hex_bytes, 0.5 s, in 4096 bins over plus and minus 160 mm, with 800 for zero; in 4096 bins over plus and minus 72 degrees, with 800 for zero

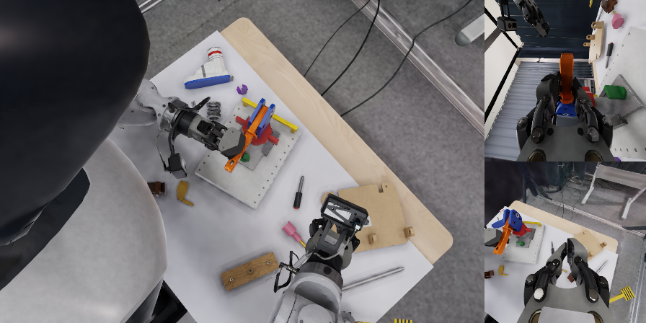R 184 866 141, 37 47 80, 91 0 -42, 0. L -7 974 292, 86 -9 -49, 8 100 -4, 19. Camera 1115, 0 96 26, 100 0 0

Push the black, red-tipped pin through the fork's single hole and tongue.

800800800800800800FFF7DA7FC8027FF800800E5D
